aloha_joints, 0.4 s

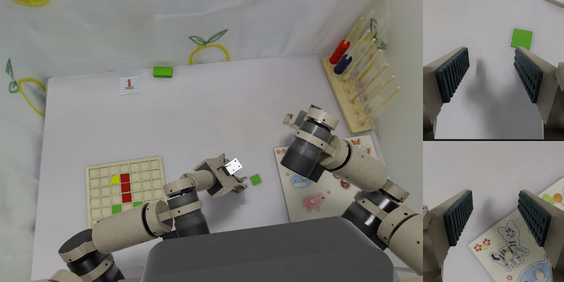R joints 157 -106 39 81 10 -123 -92, 415 -260 73, 28 -20 -94, -58 -81 0, 44. L joints 30 117 -21 -74 -25 82 -17, 320 -66 49, 23 -46 -86, -90 -44 0, 44. Camera 133 30 904, 32 -4 -95, -13 -99 0
[0.518, 2.047, -0.365, -1.299, -0.430, 1.431, -0.300, 0.59, 2.735, -1.858, 0.686, 1.421, 0.177, -2.150, -1.602, 0.59]

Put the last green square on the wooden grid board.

[0.391, 2.107, -0.248, -1.117, -0.645, 1.256, -0.197, 0.59, 2.735, -1.858, 0.686, 1.421, 0.177, -2.150, -1.602, 0.60]
